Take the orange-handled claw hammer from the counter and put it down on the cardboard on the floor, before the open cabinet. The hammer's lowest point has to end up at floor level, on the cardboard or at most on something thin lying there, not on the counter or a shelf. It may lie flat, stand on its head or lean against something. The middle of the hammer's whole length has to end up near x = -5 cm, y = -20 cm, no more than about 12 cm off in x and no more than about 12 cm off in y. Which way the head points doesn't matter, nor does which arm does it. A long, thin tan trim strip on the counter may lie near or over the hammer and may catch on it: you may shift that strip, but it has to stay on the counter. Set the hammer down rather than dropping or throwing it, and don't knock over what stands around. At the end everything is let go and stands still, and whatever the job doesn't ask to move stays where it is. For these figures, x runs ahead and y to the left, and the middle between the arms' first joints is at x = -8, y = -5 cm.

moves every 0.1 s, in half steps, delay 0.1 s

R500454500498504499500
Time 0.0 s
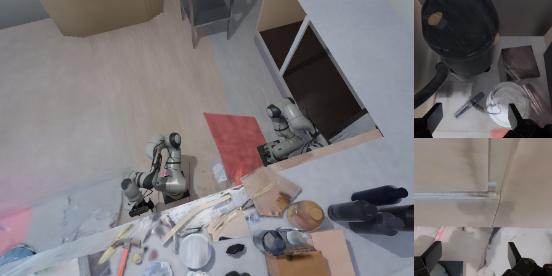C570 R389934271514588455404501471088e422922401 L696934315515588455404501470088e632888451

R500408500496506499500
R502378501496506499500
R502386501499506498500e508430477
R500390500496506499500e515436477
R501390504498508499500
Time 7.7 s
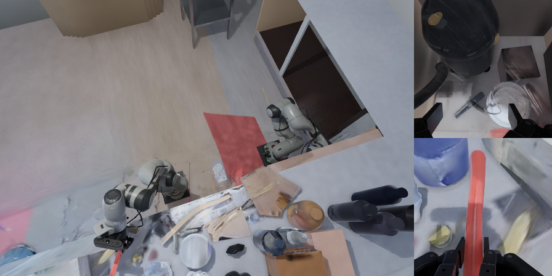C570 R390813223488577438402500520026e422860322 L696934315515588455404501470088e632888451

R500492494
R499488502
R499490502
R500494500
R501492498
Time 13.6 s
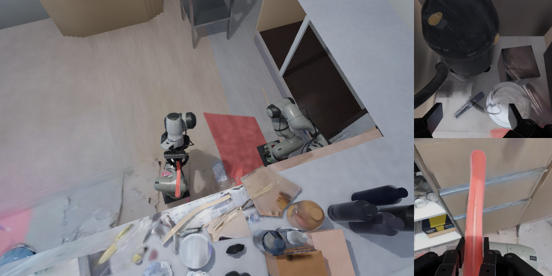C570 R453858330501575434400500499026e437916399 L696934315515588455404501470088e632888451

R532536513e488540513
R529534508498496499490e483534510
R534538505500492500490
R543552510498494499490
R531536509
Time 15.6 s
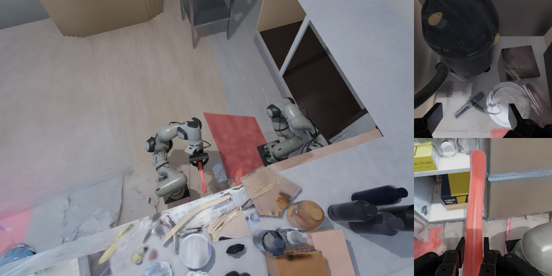C570 R486908342509579439401500484026e402939399 L696934315515588455404501470088e632888451

R518542501
R513538497e461500483
R521550500498500499490e458494480
R524568503500498500490
R513544499
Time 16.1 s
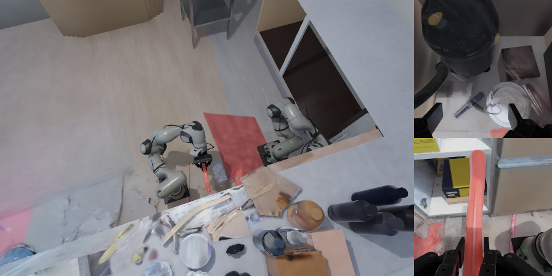C570 R491923344510580440402499482026e392939395 L696934315515588455404501470088e632888451

R514540496499498498490e466498480
R518550497e459488476
R517568499
R509544498
R513542497497500497490e471488479
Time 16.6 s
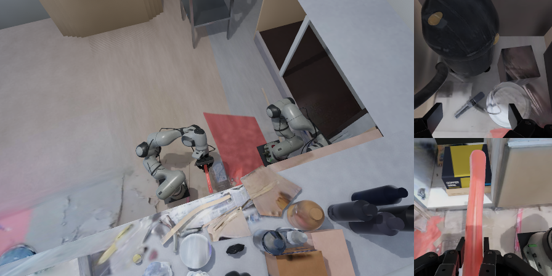C570 R494938345511581442402499480026e383939389 L696934315515588455404501470088e632888451

R518552497e468474474
R515568500501496498490
R505544497
R510542494e477482479
R516552494e479464479
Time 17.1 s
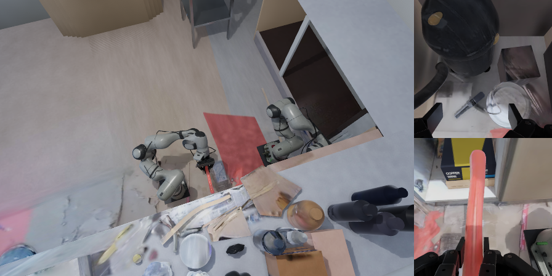C570 R496952346512581442402499479026e376938384 L696934315515588455404501470088e632888451

R515568498501498498490
R505542495
R508542494e486474482
R514554496499500498490e491452481
R513570499
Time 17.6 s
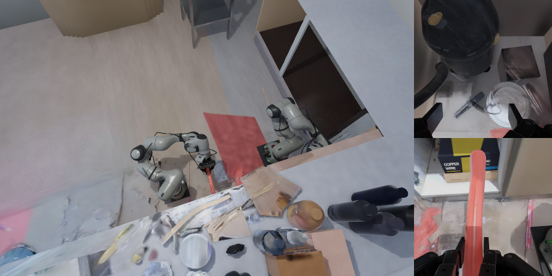C570 R499966346512581443402499479026e372932380 L696934315515588455404501470088e632888451

R506542493
R508540494497500497490e499486496
R512554495e505474497
R511570497500498500490
R508544492
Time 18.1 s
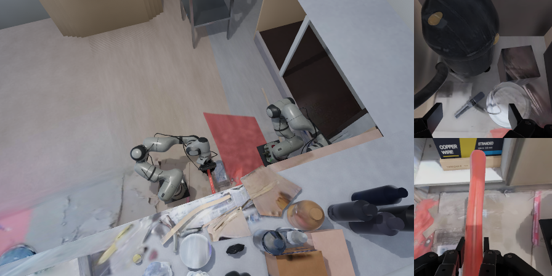C570 R500982347512582444402499478026e371924377 L696934315515588455404501470088e632888451

R510542494
R509552496501500496490
R510570494
R509544490
R510542494
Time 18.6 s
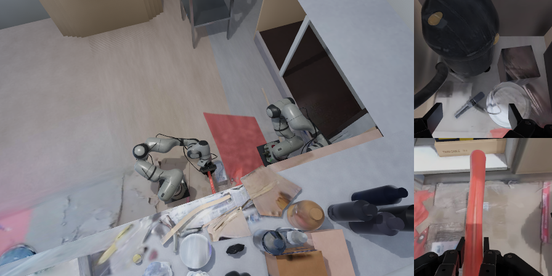C570 R501998347512582445403499478026e373924379 L696934315515588455404501470088e632888451

R509552496
R510572494500500500490
R511546491
R510542493
R507552496
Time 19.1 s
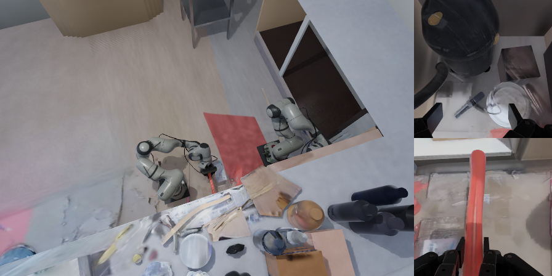C570 R502999347511583446402499478026e377925384 L696934315515588455404501470088e632888451

R506570493
R511546491
R512542493
R508552494501498498490
R507566491
